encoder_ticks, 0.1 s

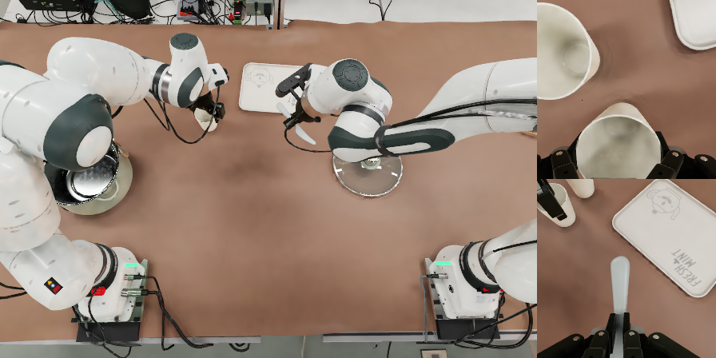R joints 36 14 14 -123 -18 157 25, 422 -22 190, 28 24 -93, 64 -77 0, 12. L joints -41 25 13 -121 -9 146 -1, 514 270 59, 0 0 -100, -34 -94 0, 77. Camera -93 68 1033, 36 -1 -93, -1 -100 1
2456,2210,2210,652,1840,3833,2329,12,1585,2338,2200,667,1943,3707,2033,77

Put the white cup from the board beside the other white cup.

2454,2203,2211,646,1841,3834,2323,0,1585,2338,2200,667,1943,3707,2033,37
